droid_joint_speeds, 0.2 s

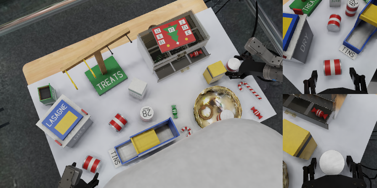R joints 30 62 -109 -54 81 -34 19, 317 -444 32, 61 35 -71, 50 -87 0, 68. L joints 50 34 0 -111 -1 7 -30, 202 191 98, 46 -54 -71, -76 -65 0, 72. Camera 123 31 1012, 24 -12 -96, -44 -90 0

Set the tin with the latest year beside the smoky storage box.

[0.00, 0.00, 0.00, -0.01, 0.00, 0.00, 0.00, 0.12, 0.00, 0.00, 0.00, 0.00, 0.00, 0.00, 0.00, 0.00]
